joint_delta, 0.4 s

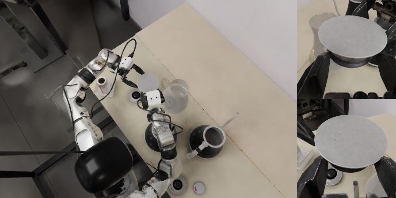R joints -76 -6 26 -4 54 63 -6, 295 170 226, 37 87 -33, 92 -39 3, 56. L joints -32 92 -12 22 -68 12 -80, 290 228 233, 41 -84 -37, -90 -43 -2, 55. Camera 102 -88 996, 21 29 -94, 81 -59 0

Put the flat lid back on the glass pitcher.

R415406502671459412746499 L257407414502600667566499
